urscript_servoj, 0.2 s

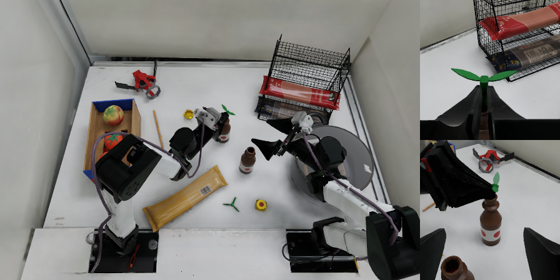R joints 14 65 18 54 -39 4, 295 -122 207, 61 79 9, 79 -61 0, 80. L joints -38 108 40 76 3 3, 384 -9 160, 74 -66 15, -66 -75 -4, 7. Camera -155 46 951, 49 -1 -87, 0 -100 1
servoj([0.2387, 1.1290, 0.3228, 0.9353, -0.6760, 0.0756]) # right
rq_move(21) # right
servoj([-0.6707, 1.8795, 0.6982, 1.3330, 0.0536, 0.0492]) # left
rq_move(236) # left

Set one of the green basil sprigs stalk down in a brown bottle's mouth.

rq_move(23) # right
servoj([-0.6689, 1.9146, 0.6799, 1.4067, 0.0478, 0.0533]) # left
rq_move(255) # left
